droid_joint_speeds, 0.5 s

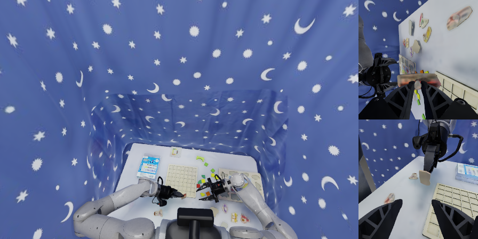R joints -74 -36 55 -99 29 -7 75, 271 -76 122, -27 88 -39, 95 30 4, 49. L joints 48 -18 -10 -116 54 -37 6, 266 41 117, -1 -88 -48, 5 48 -88, 10. Camera -58 62 1242, 64 2 -77, 5 -100 2

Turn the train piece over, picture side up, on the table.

[0.31, 0.30, -0.32, -0.55, -0.77, 0.37, 0.05, 0.26, -0.28, -0.20, 0.07, -0.42, -0.33, 0.02, -1.53, 0.97]
